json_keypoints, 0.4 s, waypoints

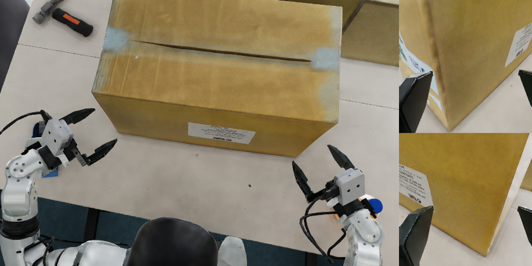R 292 -211 186, 77 61 -21, 62 -78 -1, 82. L 255 238 199, 75 -62 -21, -63 -77 1, 82. Camera 78 -15 919, 28 6 -96, 22 -98 0
{"right": {"points": [199.9, -283.7, 211.5, 260.2, -170.8, 187.0, 323.3, -250.7, 185.8]}, "left": {"points": [164.6, 312.7, 224.8, 223.0, 198.8, 200.1, 287.4, 277.6, 198.7]}}

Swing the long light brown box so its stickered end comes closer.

{"right": {"points": [201.7, -283.4, 211.9, 262.0, -170.5, 187.3, 325.1, -250.4, 186.2]}, "left": {"points": [164.2, 313.3, 226.4, 223.1, 199.6, 201.9, 287.3, 278.7, 200.9]}}
